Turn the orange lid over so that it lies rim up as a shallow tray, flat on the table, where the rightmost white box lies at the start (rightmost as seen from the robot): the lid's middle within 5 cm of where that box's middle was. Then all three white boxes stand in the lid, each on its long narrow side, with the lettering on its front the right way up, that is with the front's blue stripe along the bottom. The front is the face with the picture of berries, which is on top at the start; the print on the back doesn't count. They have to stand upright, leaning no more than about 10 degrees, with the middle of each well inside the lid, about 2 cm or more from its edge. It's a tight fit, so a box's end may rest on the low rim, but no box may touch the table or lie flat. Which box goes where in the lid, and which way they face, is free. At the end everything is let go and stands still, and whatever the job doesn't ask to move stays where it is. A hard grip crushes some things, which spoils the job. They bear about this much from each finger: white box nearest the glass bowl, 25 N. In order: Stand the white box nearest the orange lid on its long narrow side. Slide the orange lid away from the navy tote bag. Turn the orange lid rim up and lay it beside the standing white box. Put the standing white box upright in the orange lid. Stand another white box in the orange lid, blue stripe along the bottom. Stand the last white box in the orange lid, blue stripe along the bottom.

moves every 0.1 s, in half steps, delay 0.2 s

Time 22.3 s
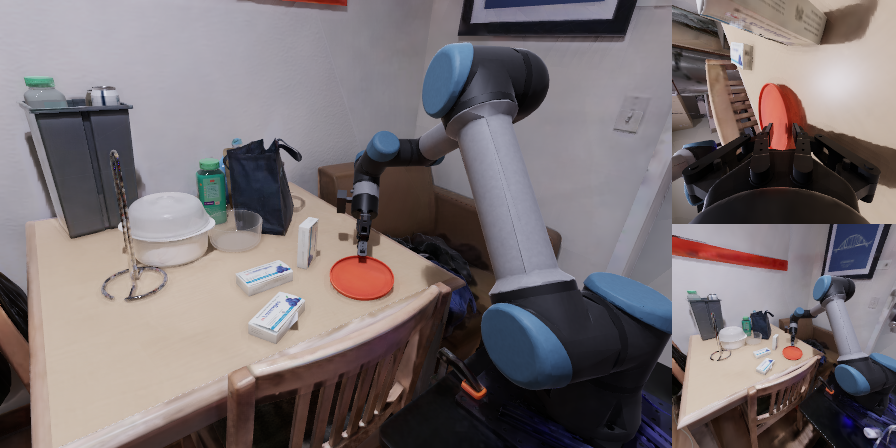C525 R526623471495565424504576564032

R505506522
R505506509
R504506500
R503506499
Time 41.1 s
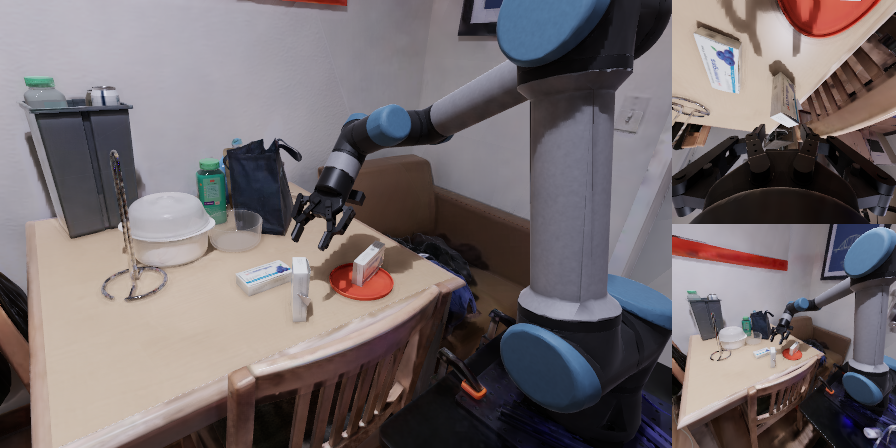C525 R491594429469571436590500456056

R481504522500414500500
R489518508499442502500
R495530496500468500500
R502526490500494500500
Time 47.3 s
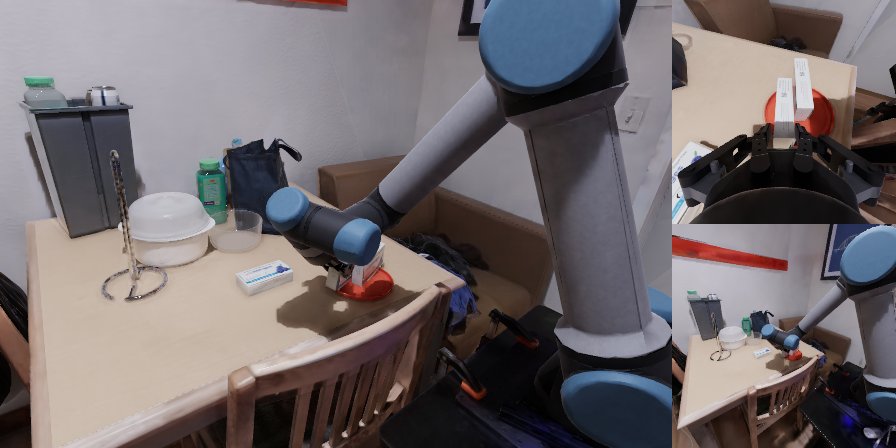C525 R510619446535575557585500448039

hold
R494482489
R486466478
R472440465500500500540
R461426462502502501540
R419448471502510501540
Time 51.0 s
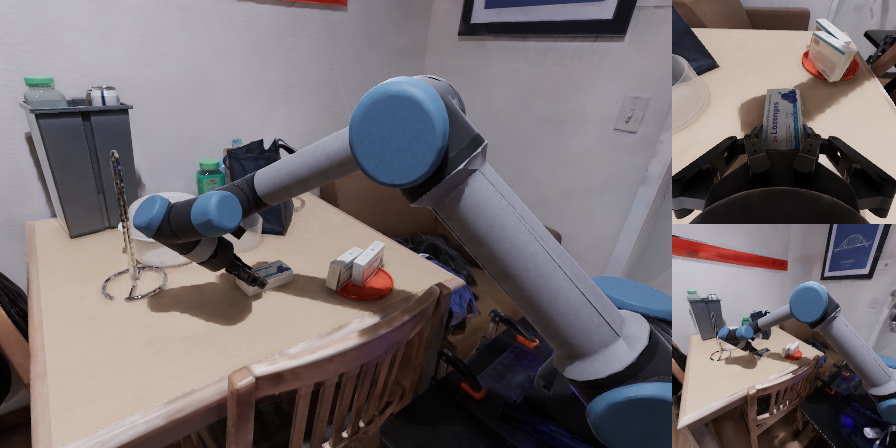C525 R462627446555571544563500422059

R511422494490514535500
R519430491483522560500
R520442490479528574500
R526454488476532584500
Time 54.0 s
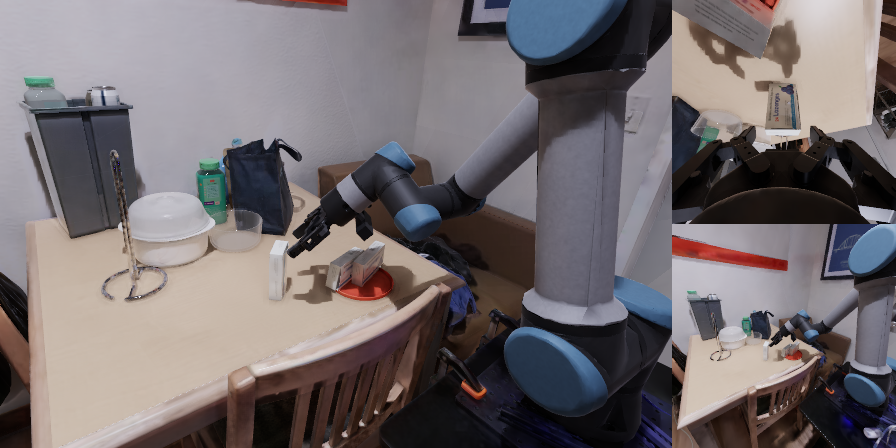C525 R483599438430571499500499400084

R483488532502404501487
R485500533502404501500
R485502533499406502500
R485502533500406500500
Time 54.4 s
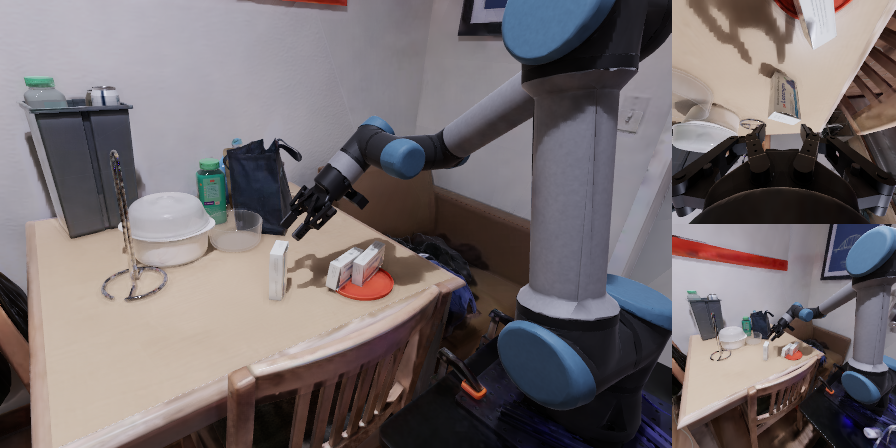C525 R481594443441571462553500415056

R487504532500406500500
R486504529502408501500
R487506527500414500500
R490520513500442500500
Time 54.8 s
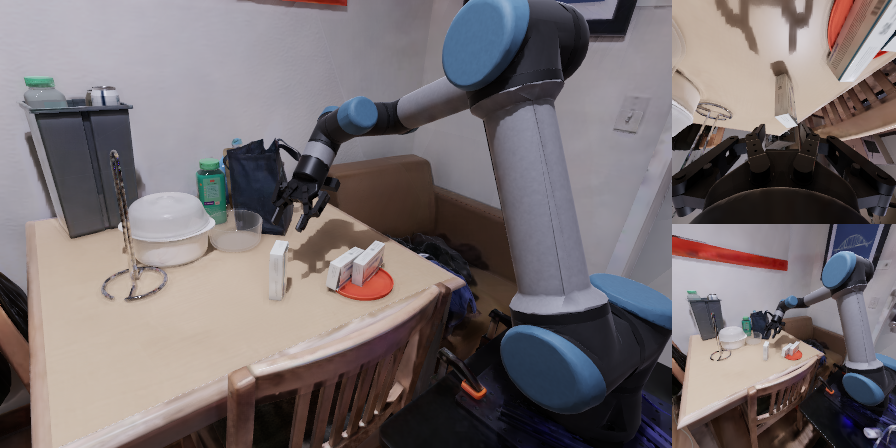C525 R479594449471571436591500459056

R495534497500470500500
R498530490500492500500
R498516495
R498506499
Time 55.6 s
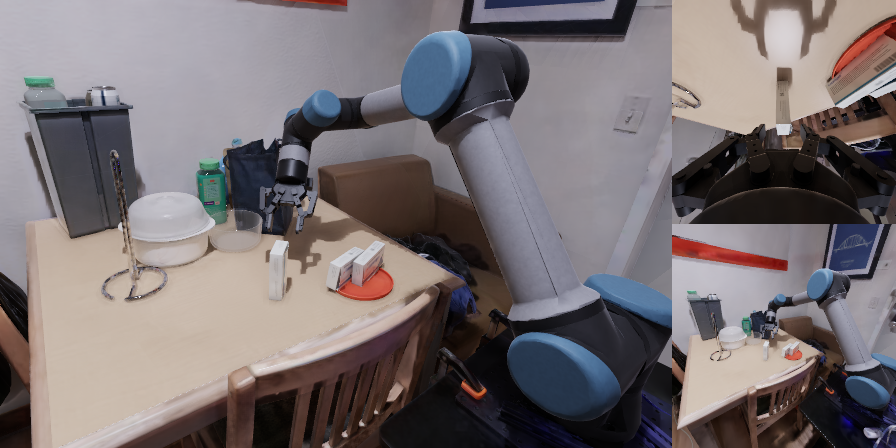C525 R477598450494571430600500492056

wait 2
R500512487
R497526474
R495540458
R493544453
R495536458
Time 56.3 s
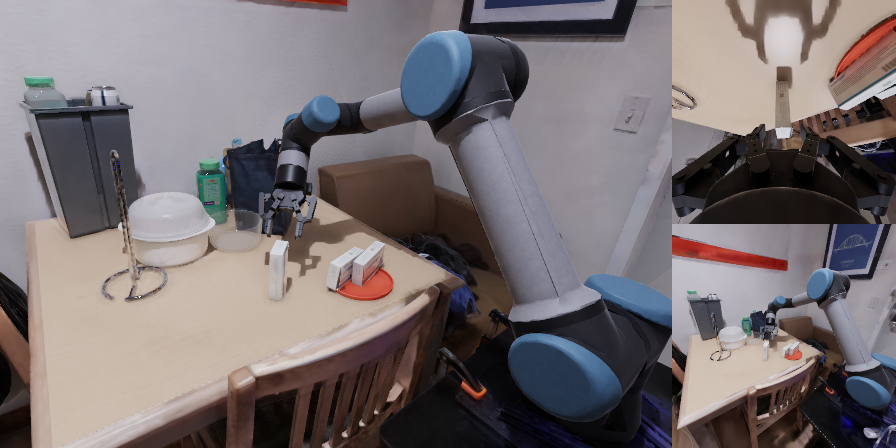C525 R477600448495571430600500492056

R497524470
R498508486500502500470
R499500493500502500470
R501494498500500500471
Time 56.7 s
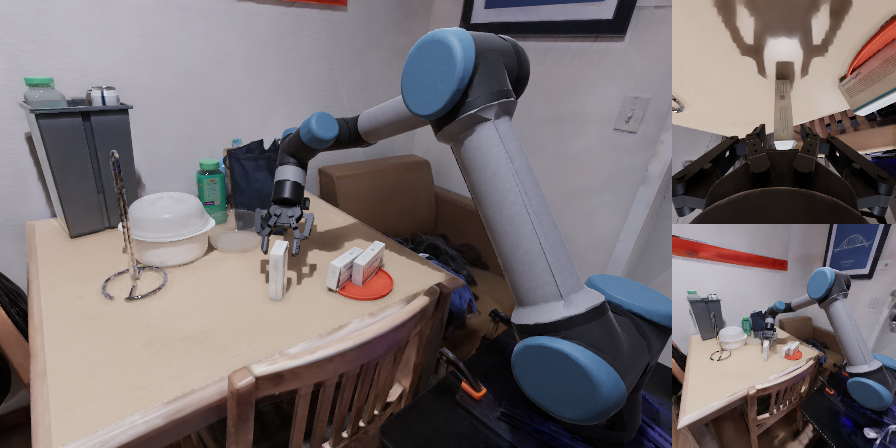C525 R476608441495571429600500492056

R501494498499500502486
R500494500
R500496500
hold
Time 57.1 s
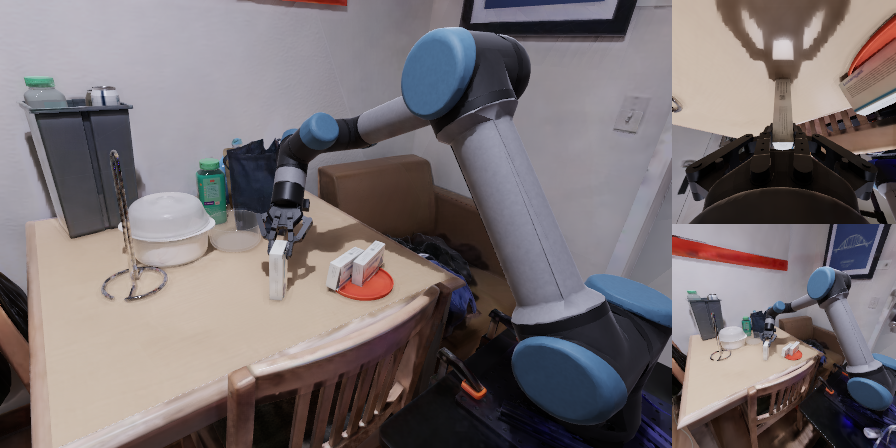C525 R476608440495570429600500492026

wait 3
R502476501503500499500
R503452499
R519414491521506492500
R534394483536510488500
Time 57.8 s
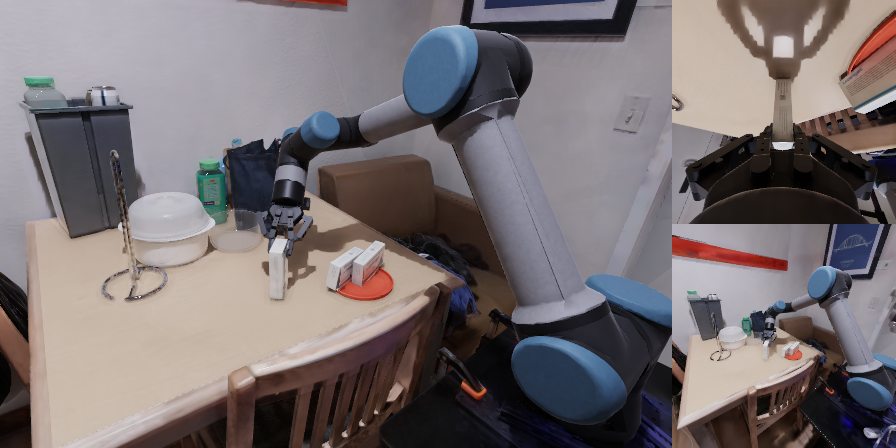C525 R476606440494571430600500492026

R561380469565516480500
R574384464578520475500
R586412458586522472500
R584438462586522472500
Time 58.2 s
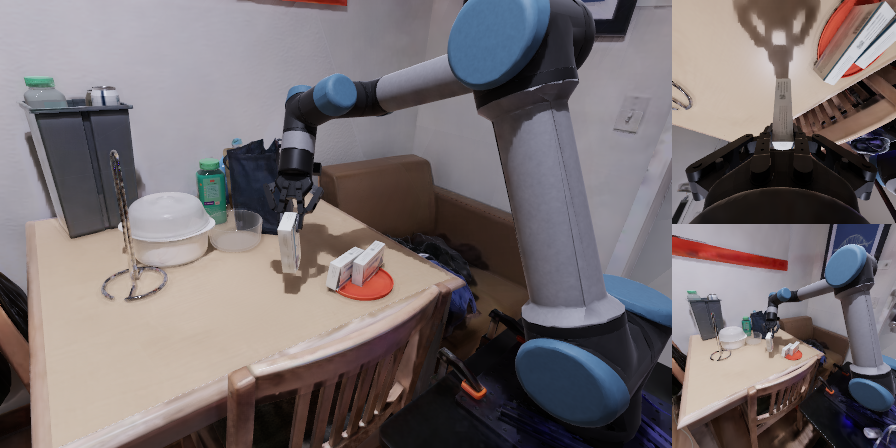C525 R483587437497587451599494484026

R582494461583520473500
R580528462581522474500
R578582461578520475500
R575606462578520475500
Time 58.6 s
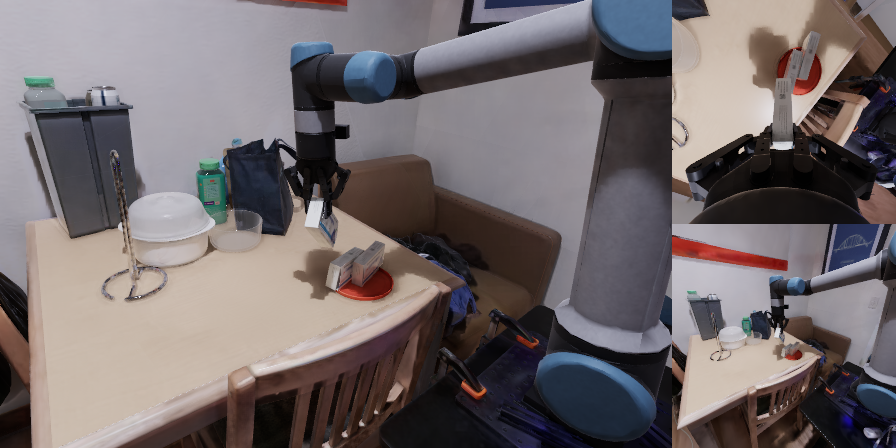C525 R499579430511599502594491467026

R572624465574518475500
R569620466570518478500
R551596482545512484500
R533574496527506490500
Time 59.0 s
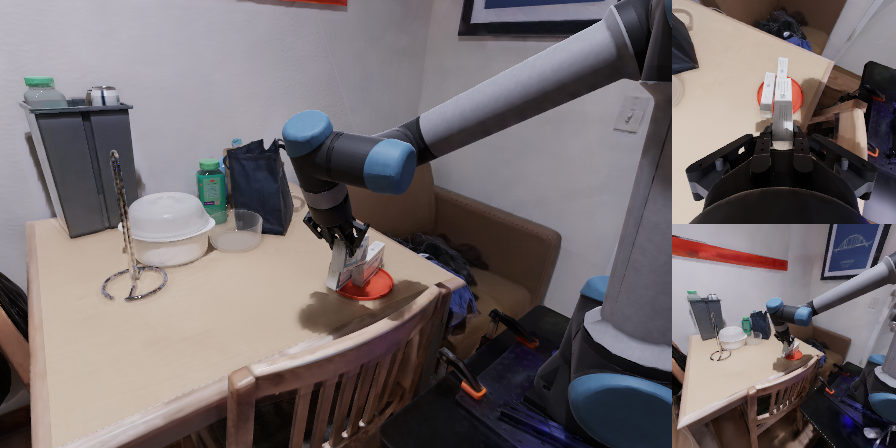C525 R511594425526587541588495453026

R513536506506502496500
R506520501
hold
hold
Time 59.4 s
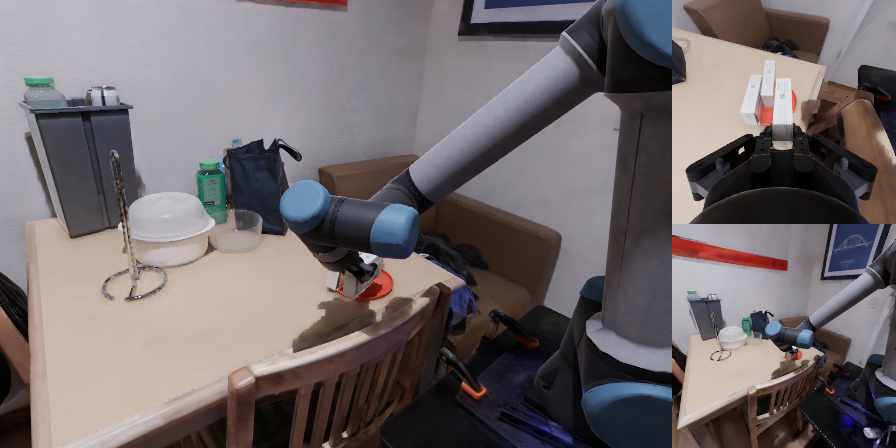C525 R518608423535575557585500448026

hold
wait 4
R513510515
R523518531500498500500
R538532555
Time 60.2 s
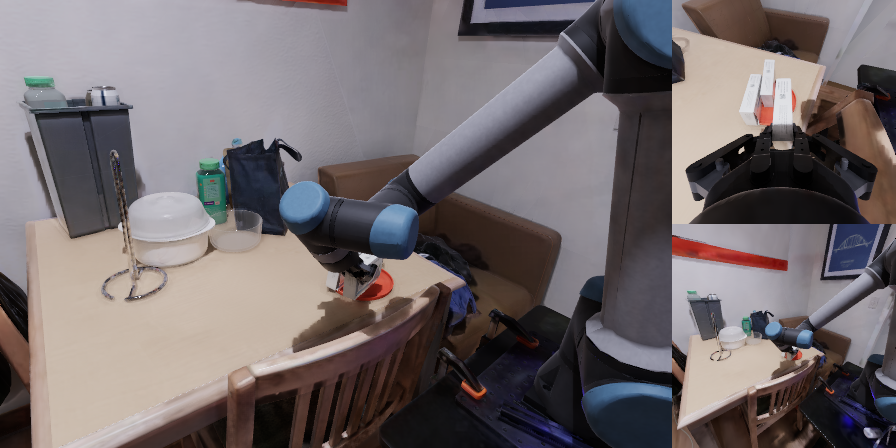C525 R518609423535575557585500448026

R541538568
R535538558
R523532541
R509526518
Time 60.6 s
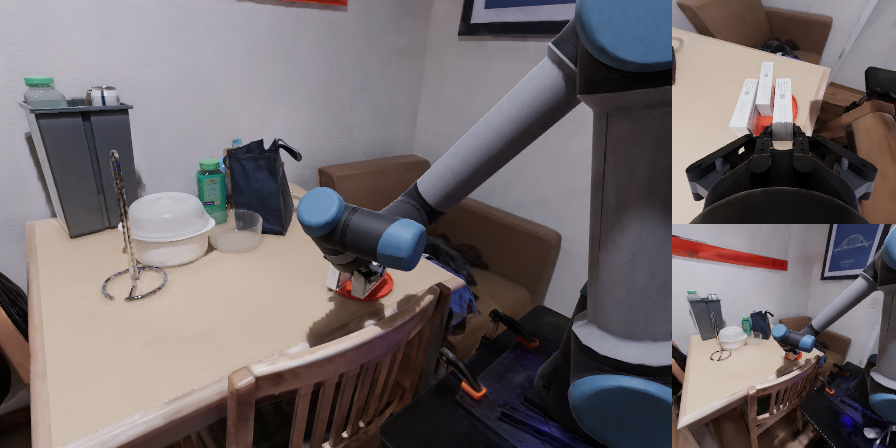C525 R524614432534575557586500449026

R506524511
R501514503500498500513
R501506503500498500513
R502500501500500500512
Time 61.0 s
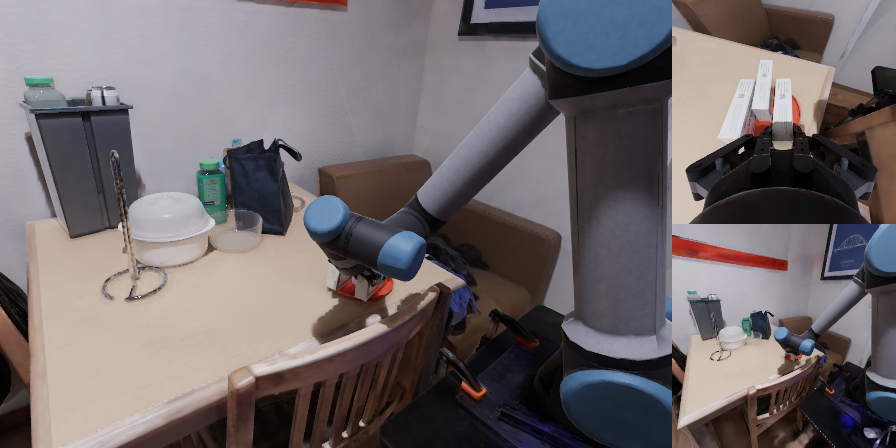C525 R526619436534574557586500449027

hold
hold
hold
R493484490
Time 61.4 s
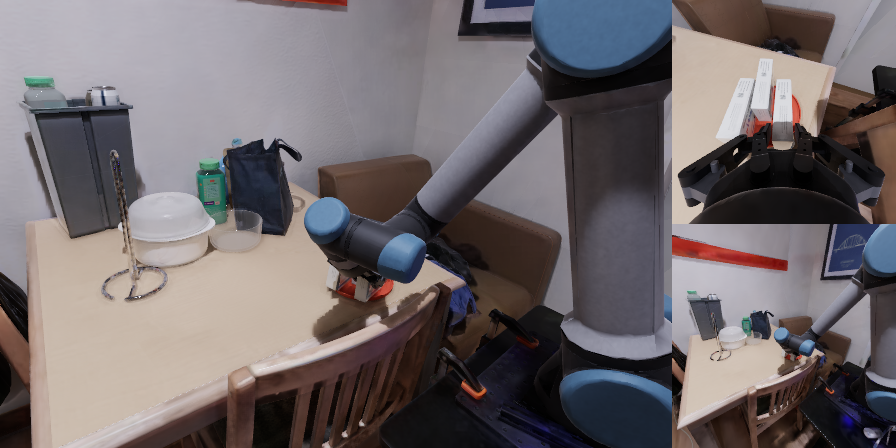C525 R526619436534574557586500449039

R488470479
R479440466
R475422459
R476400462501500503540
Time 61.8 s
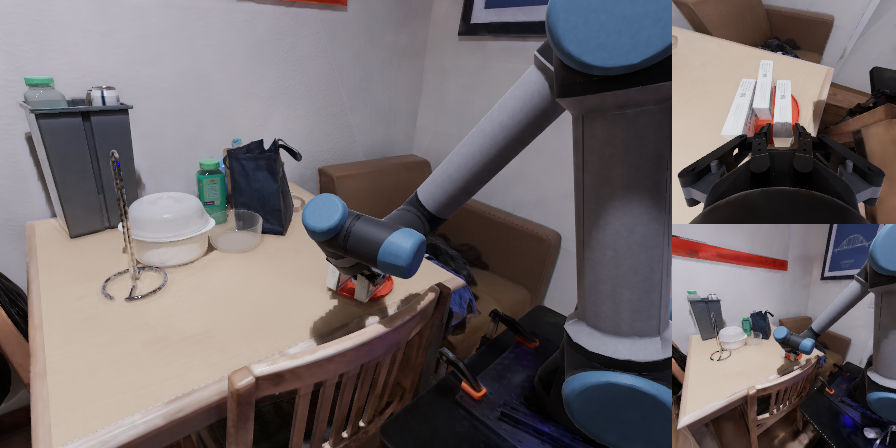C525 R525616434535574557586499449039

R478392467501500503540
R486410478500500500540
R488432483500500500534
R494468493500500500522
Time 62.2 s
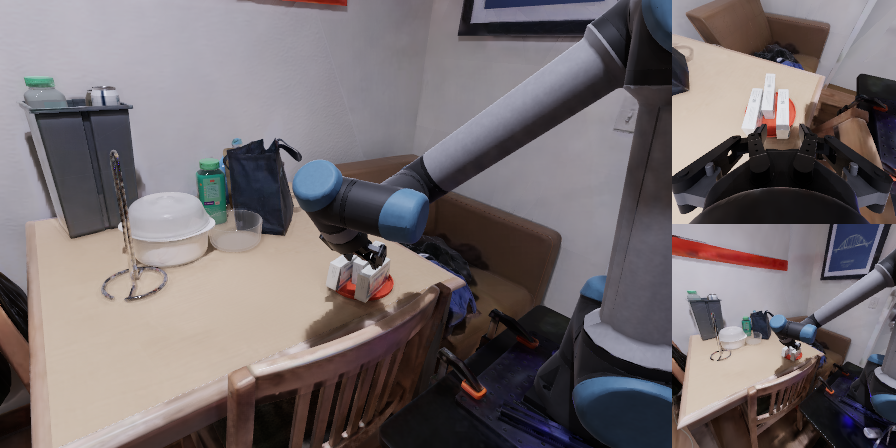C525 R521600428534575557586500449057

R495484496501500503510
hold
hold
hold
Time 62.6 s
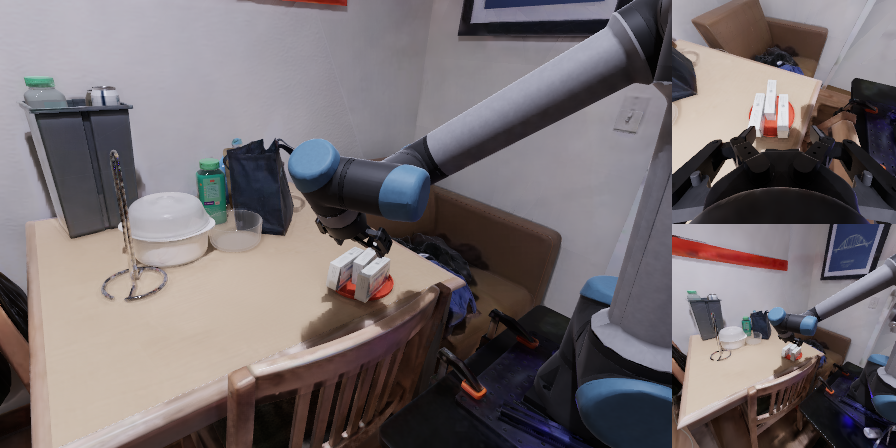C525 R520594426535575557586499449085

hold
hold
hold
hold
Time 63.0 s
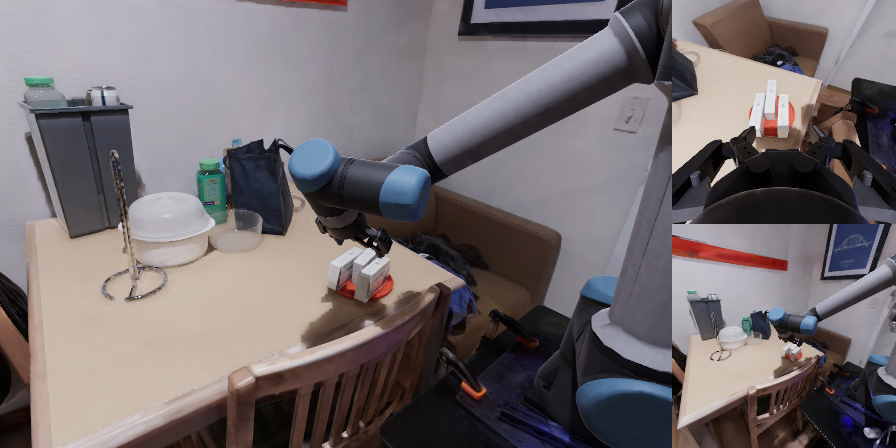C525 R520594426534575557586500449085

hold
hold
hold
hold
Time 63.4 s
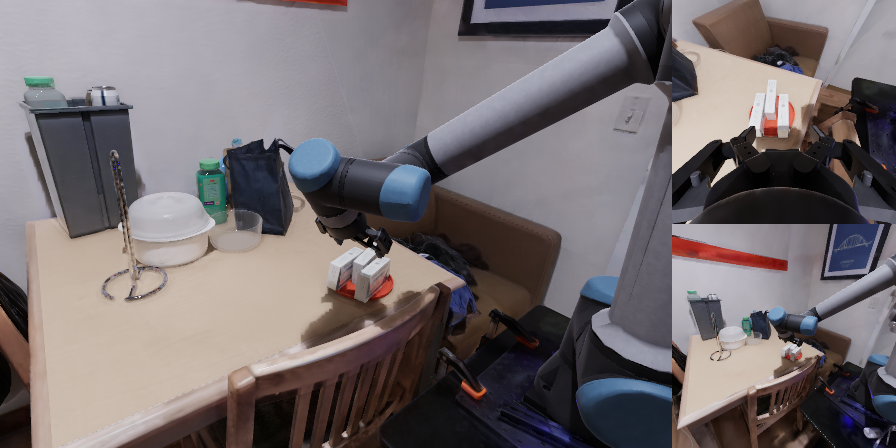C525 R520594426534575557586500449085

hold
hold
hold
hold
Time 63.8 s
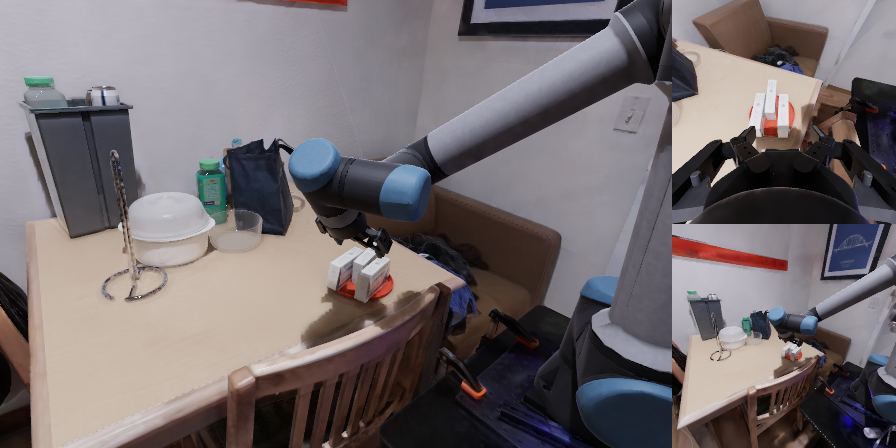C525 R520594426534575557586500449085

done
